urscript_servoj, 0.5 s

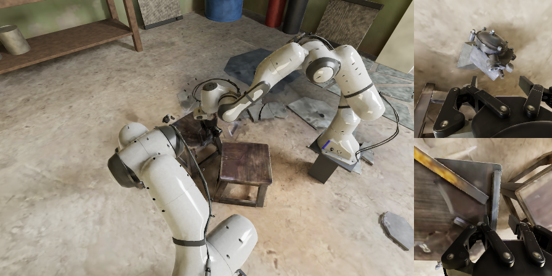R joints 45 42 -2 -92 2 133 -53, 499 -5 294, -2 -2 -100, -100 -7 2, 48. L joints -2 53 -8 -102 17 169 47, 680 332 178, 25 -9 -96, 91 35 21, 89. Camera -89 596 1214, 48 -47 -74, -69 -72 0
servoj([0.7882, 0.7371, -0.0404, -1.6116, 0.0320, 2.3215, -0.9253]) # right
rq_move(117) # right
servoj([-0.0341, 0.9251, -0.1461, -1.7743, 0.2895, 2.9501, 0.8198]) # left
rq_move(0) # left

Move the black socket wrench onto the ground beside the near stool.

servoj([0.7816, 0.7506, -0.0352, -1.6226, 0.0428, 2.3726, -0.9346]) # right
rq_move(131) # right
rq_move(1) # left
